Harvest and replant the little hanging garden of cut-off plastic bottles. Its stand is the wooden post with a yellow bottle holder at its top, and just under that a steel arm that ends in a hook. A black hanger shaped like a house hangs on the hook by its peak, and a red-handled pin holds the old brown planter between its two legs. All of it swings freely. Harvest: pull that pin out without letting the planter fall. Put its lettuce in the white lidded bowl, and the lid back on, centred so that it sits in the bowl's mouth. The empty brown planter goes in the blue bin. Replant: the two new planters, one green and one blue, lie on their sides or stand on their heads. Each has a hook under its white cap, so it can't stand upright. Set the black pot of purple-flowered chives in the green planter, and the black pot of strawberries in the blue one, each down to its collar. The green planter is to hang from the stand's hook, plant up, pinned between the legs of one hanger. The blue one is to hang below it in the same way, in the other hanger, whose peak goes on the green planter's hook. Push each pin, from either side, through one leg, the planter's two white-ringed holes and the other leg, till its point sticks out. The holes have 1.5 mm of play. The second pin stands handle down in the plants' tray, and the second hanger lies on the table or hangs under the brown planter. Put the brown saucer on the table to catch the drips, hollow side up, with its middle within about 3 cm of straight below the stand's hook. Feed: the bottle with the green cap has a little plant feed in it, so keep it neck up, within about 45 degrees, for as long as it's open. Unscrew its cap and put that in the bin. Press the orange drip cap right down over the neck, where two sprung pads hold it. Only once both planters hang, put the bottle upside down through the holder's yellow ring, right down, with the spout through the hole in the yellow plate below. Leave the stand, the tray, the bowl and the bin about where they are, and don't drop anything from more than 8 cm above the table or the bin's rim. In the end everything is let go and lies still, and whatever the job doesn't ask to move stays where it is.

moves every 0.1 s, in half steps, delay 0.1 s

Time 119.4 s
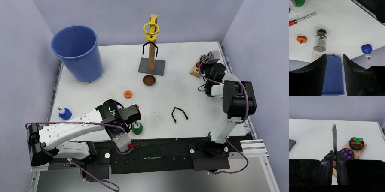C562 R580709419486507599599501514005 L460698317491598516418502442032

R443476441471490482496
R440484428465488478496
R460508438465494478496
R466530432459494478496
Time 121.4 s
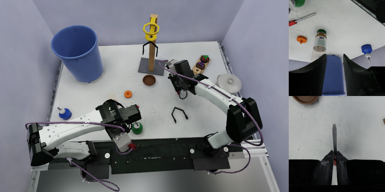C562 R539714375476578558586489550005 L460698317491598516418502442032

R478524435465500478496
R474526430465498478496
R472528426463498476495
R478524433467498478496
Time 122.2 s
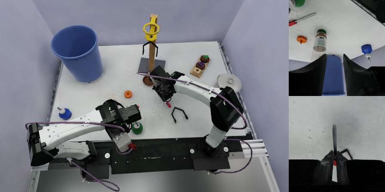C562 R524722357487595529579492561005 L460698317491598516418502442032

R475526420461494478496
R476522427463496480495
R472526422461494478495
R476526423461496478496
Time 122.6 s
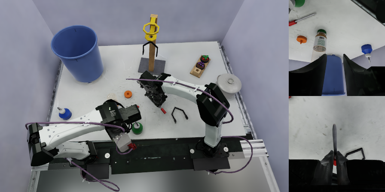C562 R517727349493599514575496566005 L460698317491598516418502442032

R478524425463496478496
R490526435467498480496
R499522444473498482496
R505518456477500485495
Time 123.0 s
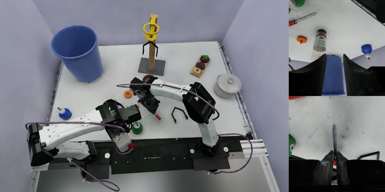C562 R509733340499600499572501570005 L460698317491598516418502442032

R508514464481500485496
R510508471485500487495
R513506475489502487495
R517504479491502489496
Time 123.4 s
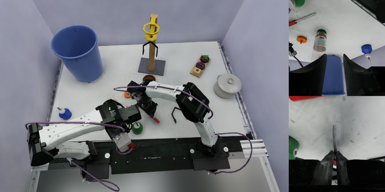C562 R508736338502600495571502570005 L460698317491598516418502442032

R517506481493502490496
R519510483493502490495
R519514485492502492496
R519512483492502492496
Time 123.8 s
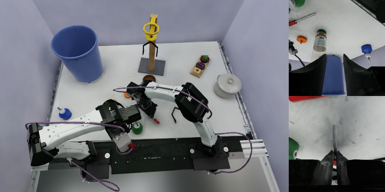C562 R508738337502600494571502570005 L460698317491598516418502442032

R521508483493502490495
R523506481493500490495
R525506481491502487496
R525504481491502487495
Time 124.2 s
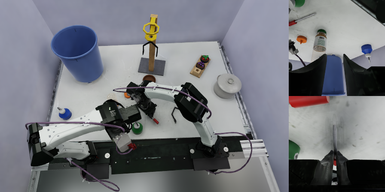C562 R507738338501600495571503570005 L460698317491598516418502442032

R525504479491502487495
R523500481493500490495
R521498483494500492496
R517498487494500494495
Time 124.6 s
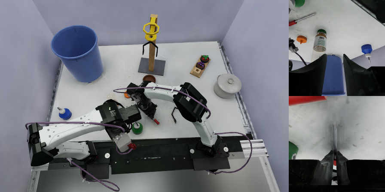C562 R509739337504600493572502570005 L460698317491598516418502442032

R510496493
R504496496
hold
hold
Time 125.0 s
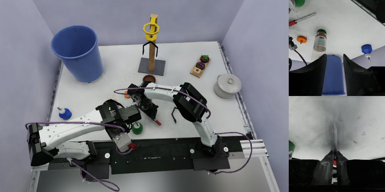C562 R510739335507599491572502570005 L460698317491598516418502442032

R498498504
R498498504
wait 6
R498498502502500502525
R498498502502500502525
R498498502502500502522
hold
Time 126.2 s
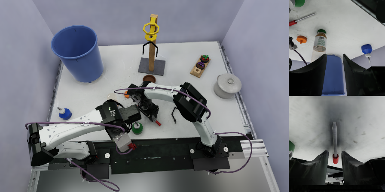C562 R511739335507599490572502570029 L460698317491598516418502442032

hold
hold
R492468508504500504500
R483438511506500506500
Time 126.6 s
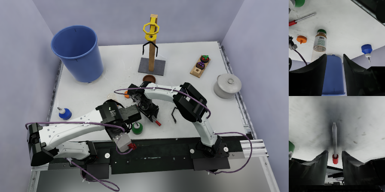C562 R511739335507599491572502570029 L460698317491598516418502442032

R479416515508500508500
R479398517508500508500
R487394511504500506500
R504416506502502502500
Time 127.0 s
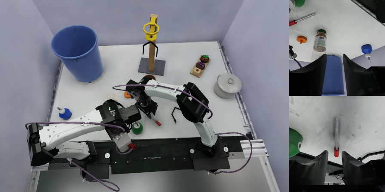C562 R507730337502600493572503570029 L460698317491598516418502442032

R516438503
R541448510502510498506
R561446526508516500506
R570446538512520505505
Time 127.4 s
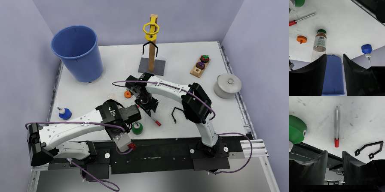C562 R508722338501600494572503569033 L460698317491598516418502442032

R581446547514524503507 L526500505
R581452553516524503507 L552500509
R583460553516524501505 L575500512
R566472542512518499500 L567494514502498494500
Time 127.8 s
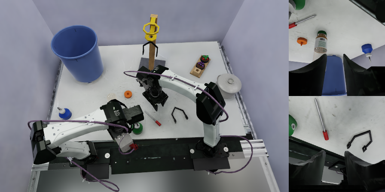C562 R518714343497600500580503560041 L463699317488598514417498444032

R565474546514518499506 L569494512503496490500
R565474552516520499506 L570496510503496490500
R579472559518524499505 L584500509502496492500
R565474554516518499500 L568500508502496494500
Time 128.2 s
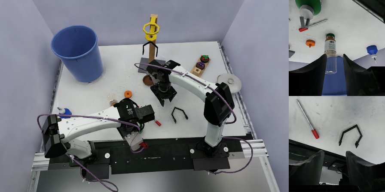C562 R529710349497600505587500549047 L474700319489598515417499444032

R563476558518518501507 L568504506502496492500
R563480560518518501507 L568504504502496492500
R572482570520522501505 L582508503502496492500
R563484560518518499500 L568506502502496494500
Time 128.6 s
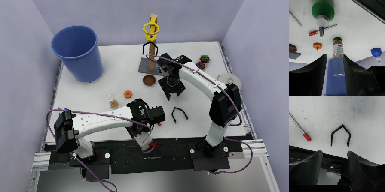C562 R536707355496599511591500540053 L482702319489598515417499444032

R560484564520518499507 L544502503502496494500
R560486566522518499507 L520492503502496492500
R570486578524522499505 L510486503502496492500
R560488568522518499500 L510486503502498494500
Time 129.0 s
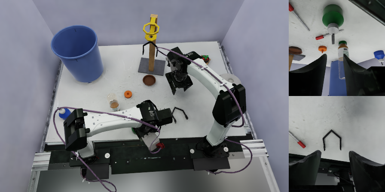C562 R544706363496598518595498530060 L489704320489598515418500443032

R560488572522520499507 L510486503502498494500
R558488575524520499507 L510486503502498494500
R567488586526524500505 L508488502502498494500
R556488575524520497500 L504492500
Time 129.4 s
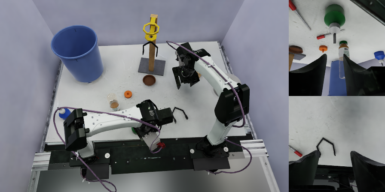C562 R552706371497597525598498518066 L490704320490598516418501443032

R554492579524520497507 L500496500
R551496587526522498507
R562500600528526498505
R572508610528532498505
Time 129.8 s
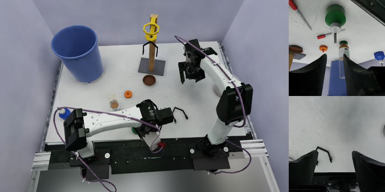C562 R560705380500594534600497507073 L490703320491598516418502442032

R570516614528534498505
R565518616530536498500
R561520616532536498500
R563520618534538496500
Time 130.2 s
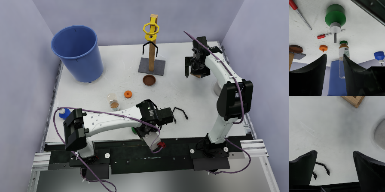C562 R568710391506591541600497493077 L490703320491598516418502442032

R563520618534538496500
R563524618534540496500
R561526616534540496500
R560526612534538496500
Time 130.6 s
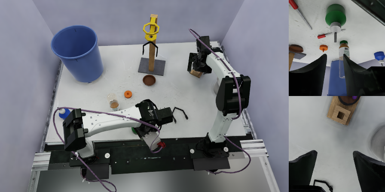C562 R574715402512587547598497479077 L490703320492598516418503442032

R549516591528530496500
R545512583526528496500
R542506577526526496500
R540506574524526495500
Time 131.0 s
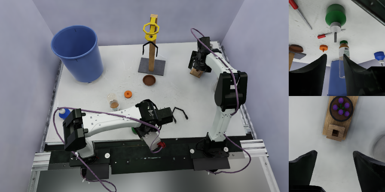C562 R578720410518583552595499468077 L490703320492598516418503442032

R540510566522524495500
R539510560520522495500
R537506554518520495500
R535504552516518495500
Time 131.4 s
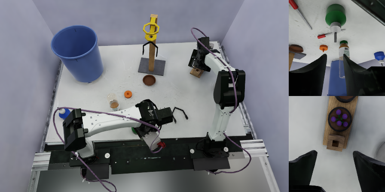C562 R579723415522581555593500462077 L490703320492598516418503442032

R535504550516518497500
R535504548516516497500
R535504546516516497500
R534500542514514495500
